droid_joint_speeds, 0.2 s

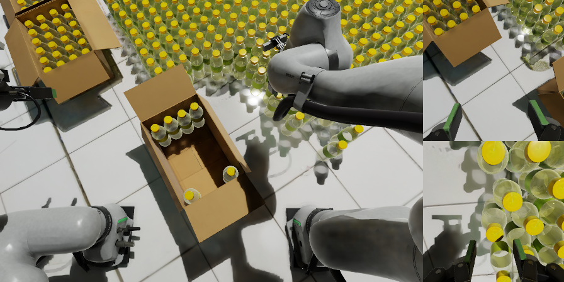R joints 11 -5 4 -137 0 132 -13, 465 -262 209, 0 -1 -100, 50 -87 1, 54. L joints 5 -63 7 -161 2 127 10, 349 446 403, 48 1 -88, 1 -100 0, 91. Camera 59 -45 929, 28 4 -96, 1 -100 -4

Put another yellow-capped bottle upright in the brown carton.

[0.00, 0.14, 0.00, -0.02, -0.01, 0.16, 0.01, 0.40, 0.00, 0.00, 0.00, 0.00, 0.00, 0.00, 0.00, 0.00]
